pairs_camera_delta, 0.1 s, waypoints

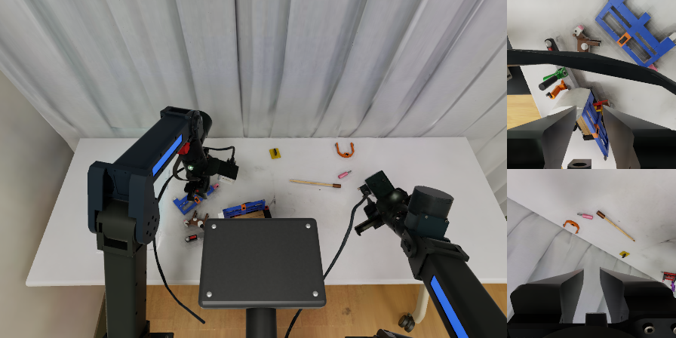R 291 69 710, -10 -31 95, -85 52 8, 20. L -130 61 792, 12 69 72, 13 -73 67, 29. Camera 852, 0 -52 -85

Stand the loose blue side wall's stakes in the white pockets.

R: position x=+0 y=+0 z=+0 rotation rx=+0.2 ry=+0.0 rz=+0.2 grip=+1 | L: position x=-14 y=-10 z=+14 rotation rx=-2.6 ry=-14.4 rz=-18.8 grip=+1
